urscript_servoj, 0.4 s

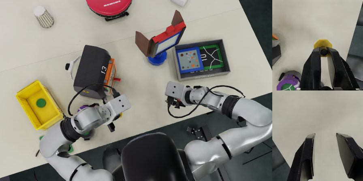R joints -67 -96 90 -28 66 15 16, 228 -151 75, 33 52 -79, 85 -53 1, 29. L joints -68 49 -42 -31 -80 92 -2, 215 52 107, 6 -36 -93, -97 -23 3, 9. Camera 81 20 955, 23 -7 -97, -28 -96 0
servoj([-1.1664, -1.6828, 1.5766, -0.4914, 1.1486, 0.2637, 0.2711]) # right
rq_move(165) # right
servoj([-1.1784, 0.8583, -0.7344, -0.5351, -1.3977, 1.6028, -0.0283]) # left
rq_move(225) # left

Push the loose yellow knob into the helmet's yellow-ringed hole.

servoj([-1.1807, -1.6908, 1.5703, -0.5029, 1.1367, 0.3041, 0.3072]) # right
rq_move(167) # right
servoj([-1.2973, 0.6112, -0.9696, -0.2959, -1.6993, 1.5047, 0.4206]) # left
rq_move(255) # left
